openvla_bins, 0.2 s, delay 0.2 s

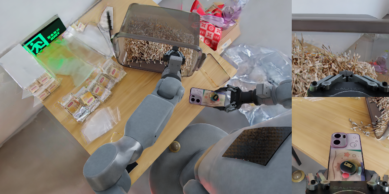R 308 10 975, -69 6 72, 18 -95 25, 75. L 132 -229 963, 16 -71 69, 98 18 -5, 1. Camera 994, 0 -26 -97

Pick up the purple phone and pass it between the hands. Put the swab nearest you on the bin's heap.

112 135 124 128 119 99 147 129 122 135 128 128 128 0
